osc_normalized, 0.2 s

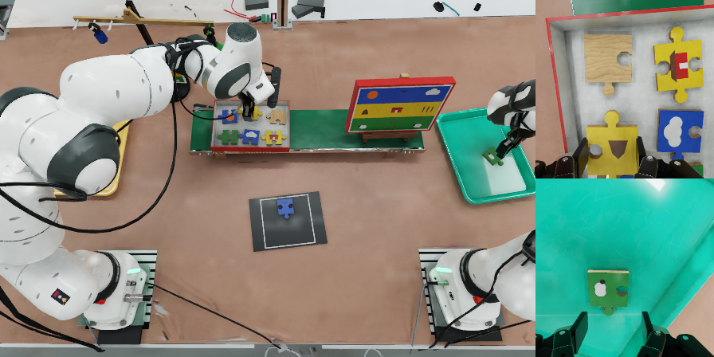R 383 -733 58, -20 -17 -96, 57 -82 2, 60. L 515 111 114, -1 2 -100, -99 11 1, 51. Camera -39 29 1042, 32 3 -95, -1 -100 -3

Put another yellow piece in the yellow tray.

[-0.007, 0.039, 0.183, -0.012, -0.005, 0.010, -0.37, -0.038, 0.069, 0.148, -0.005, -0.007, 0.051, 0.77]
